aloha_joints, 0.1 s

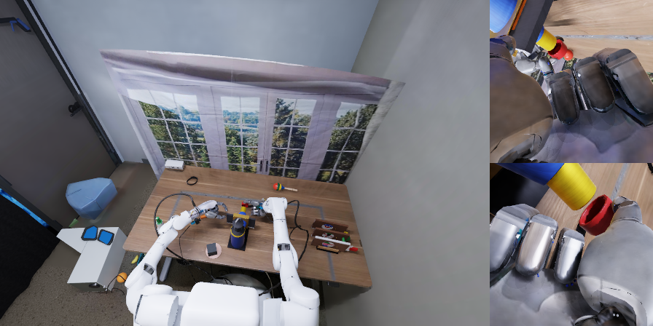R joints -17 1 -5 -69 12 -78 6, 656 -35 101, 17 95 -26, -7 28 96, 40, tips -48 -144 227, -46 -199 228, -17 -148 123, 4 -150 118, 19 -160 112. L joints 41 40 24 -77 6 -33 -20, 553 86 148, -11 -76 -64, 99 -14 -1, 34, tips -70 138 224, -70 182 225, -34 144 124, -13 145 122, 3 152 113. Camera -98 -29 1280, 69 1 -72, 5 -100 4
[0.715, 0.705, 0.413, -1.343, 0.098, -0.571, -0.345, 0.37, -0.070, 0.138, 0.224, -0.070, 0.182, 0.225, -0.034, 0.144, 0.124, -0.013, 0.145, 0.122, 0.003, 0.152, 0.113, -0.304, 0.023, -0.089, -1.196, 0.216, -1.367, 0.097, 0.42, -0.048, -0.144, 0.227, -0.046, -0.199, 0.228, -0.017, -0.148, 0.123, 0.004, -0.150, 0.118, 0.019, -0.160, 0.112]

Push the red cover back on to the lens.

[0.715, 0.705, 0.413, -1.343, 0.098, -0.571, -0.345, 0.39, -0.070, 0.138, 0.224, -0.070, 0.182, 0.224, -0.034, 0.144, 0.124, -0.013, 0.145, 0.122, 0.003, 0.152, 0.113, -0.299, 0.020, -0.093, -1.187, 0.229, -1.360, 0.094, 0.00, -0.048, -0.144, 0.227, -0.046, -0.199, 0.228, -0.017, -0.148, 0.123, 0.004, -0.150, 0.118, 0.019, -0.160, 0.112]
